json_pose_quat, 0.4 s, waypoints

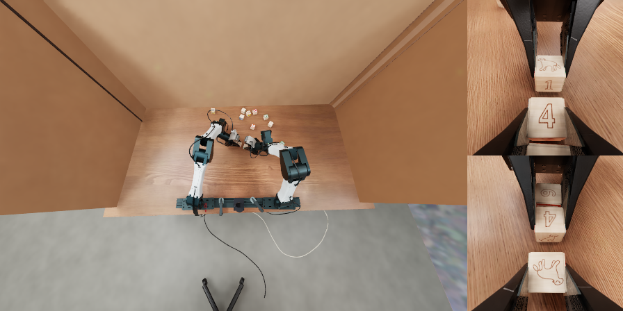R 388 -66 25, 25 70 -67, 94 -33 1, 31. L 410 -12 23, -30 -84 -46, -95 32 3, 31. Camera 27 36 906, 32 -1 -95, -1 -100 1
{"right": {"position": [0.388, -0.066, 0.025], "rotation": [0.232, -0.745, -0.530, -0.333], "gripper": 0.031}, "left": {"position": [0.410, -0.012, 0.023], "rotation": [0.430, 0.504, -0.689, 0.294], "gripper": 0.031}}

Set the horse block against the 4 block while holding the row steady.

{"right": {"position": [0.396, -0.063, 0.032], "rotation": [0.228, -0.739, -0.535, -0.340], "gripper": 0.016}, "left": {"rotation": [0.430, 0.505, -0.689, 0.293], "gripper": 0.016}}
